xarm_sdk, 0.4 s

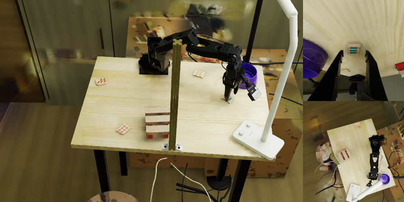R 132 253 30, 5 10 -99, 75 -67 -3, 38. Camera 1051 28 991, -67 -2 -74, -3 100 -1
arm.set_servo_cartesian([132.4, 253.5, 29.7, -178.2, -5.9, 48.1])
arm.set_gripper_position(280)

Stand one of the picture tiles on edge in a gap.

arm.set_servo_cartesian([129.1, 252.9, 25.4, -178.4, -5.2, 48.1])
arm.set_gripper_position(298)
